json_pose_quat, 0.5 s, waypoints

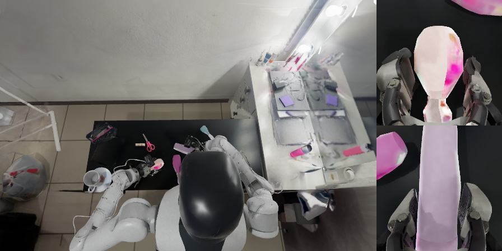R 364 24 29, 8 68 -73, 92 -33 -21, 57. L 273 238 26, 42 -70 -58, -86 -51 0, 64. Camera 67 42 1259, 36 -1 -93, -2 -100 0
{"right": {"position": [0.364, 0.024, 0.029], "rotation": [0.282, -0.783, -0.503, -0.232], "gripper": 0.057}, "left": {"position": [0.273, 0.238, 0.026], "rotation": [0.226, 0.772, -0.439, 0.401], "gripper": 0.064}}

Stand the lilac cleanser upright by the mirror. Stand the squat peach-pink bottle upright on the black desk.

{"right": {"position": [0.364, 0.024, 0.031], "rotation": [0.284, -0.781, -0.503, -0.239], "gripper": 0.015}, "left": {"position": [0.274, 0.239, 0.025], "rotation": [0.224, 0.774, -0.439, 0.399], "gripper": 0.022}}
